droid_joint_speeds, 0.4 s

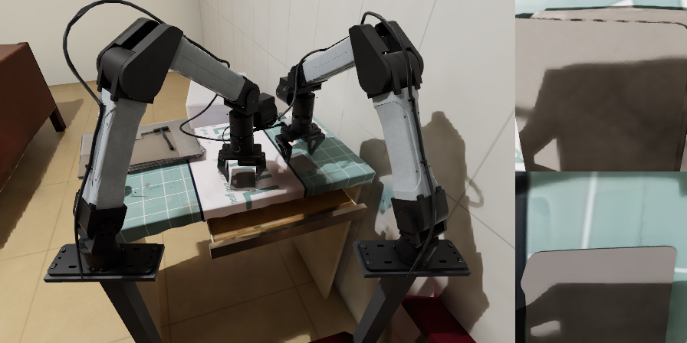R joints 27 125 92 -58 0 0, 365 -127 23, -1 -1 -100, 44 -90 1, 87. L joints -46 118 81 -54 0 -46, 259 41 23, -1 1 -100, 0 -100 -1, 77. Camera -353 16 521, 79 -2 -62, -2 -100 1

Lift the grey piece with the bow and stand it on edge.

[0.00, 0.03, -0.03, 0.05, 0.00, 0.00, 0.11, 0.00, 0.00, 0.00, 0.00, 0.00, 0.00, 0.22]
